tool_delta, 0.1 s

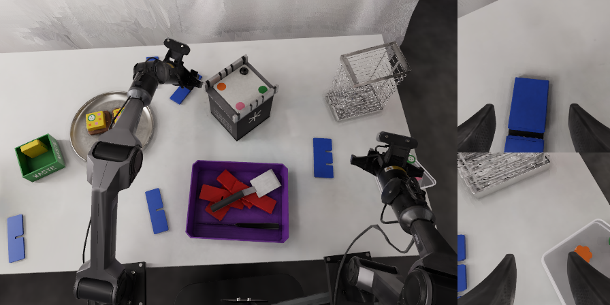R 382 790 311, 21 70 69, 97 -6 -23, 40. L -152 837 610, 28 79 55, 89 1 -46, 60. Camera 906, -2 93 38, 100 2 0

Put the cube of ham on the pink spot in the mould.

R475558504485501518499 L500500500500500500501
